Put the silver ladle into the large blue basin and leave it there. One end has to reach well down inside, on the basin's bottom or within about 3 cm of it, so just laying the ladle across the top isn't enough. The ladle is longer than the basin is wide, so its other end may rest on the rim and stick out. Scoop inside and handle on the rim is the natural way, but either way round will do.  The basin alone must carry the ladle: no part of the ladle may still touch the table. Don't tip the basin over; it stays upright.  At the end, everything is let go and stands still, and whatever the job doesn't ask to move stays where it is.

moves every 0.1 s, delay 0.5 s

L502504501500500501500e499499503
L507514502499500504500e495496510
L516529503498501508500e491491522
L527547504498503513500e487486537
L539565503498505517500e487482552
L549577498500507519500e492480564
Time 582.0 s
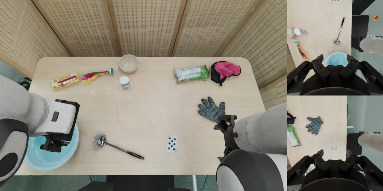C568 R562625257501600497495497400085e555537142 L439623269500600499492499400085e430536152

L557584491501510519500e501481572
L560586481503512517500e511484574
L560584472504514514500e520488571
L555578465504515511500e527493564
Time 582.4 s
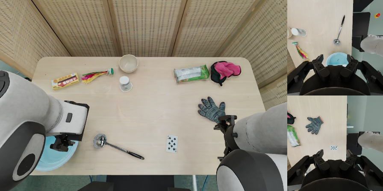C568 R562625257501600497495497400085e555537142 L444631269491600499490498401085e428534158

L547568461504514508500e531496554
L535556464503511505500e530499542
L523540473502508503500e523500529
L511524485501504501500e515501518
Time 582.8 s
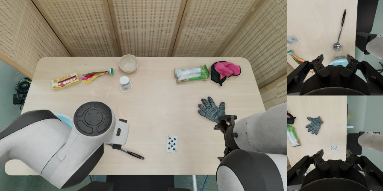C568 R562625257501600497495497400085e555537142 L464657263473596505477498403085e429530176

L504513494
L500506499
L499504501
L499504501
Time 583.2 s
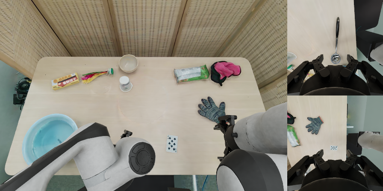C568 R562625257501600497495497400085e555537142 L475672253468594510466499406085e434529187

L499504500
L499504500
L499504499
L499504498
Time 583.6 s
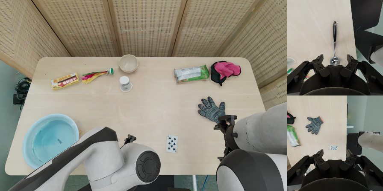C568 R562625257501600497495497400085e555537142 L476673252468594511465499406085e436529189

L500503499
hold
hold
hold
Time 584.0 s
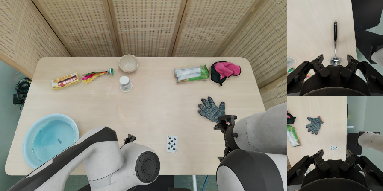C568 R562625257501600497495497400085e555537142 L476673253468594512465500406085e436529190

hold
hold
L502514500500500500460
L503527500500500501460
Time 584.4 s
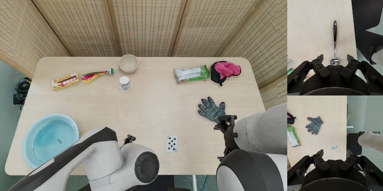C568 R562625257501600497495497400085e555537142 L476674252468594511465499406085e437529190

L503537499500500501460
L501533499499500501466
L501531501498499501474
L501526505499499500483
L501522508500499500492
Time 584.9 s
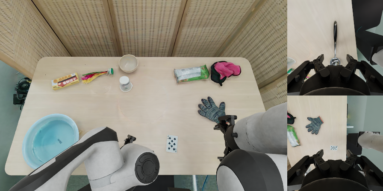C568 R562625257501600497495497400085e555537142 L476676252469594513464501407073e439529193

L501520508
L500517507
L501515507
L501513507
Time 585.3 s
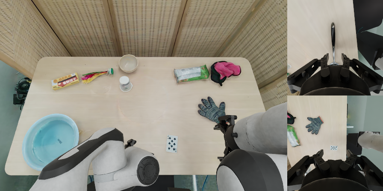C568 R562625257501600497495497400085e555537142 L477686250468594512464500407039e446531201

L501512507
L500511507
L500510507
L500507507
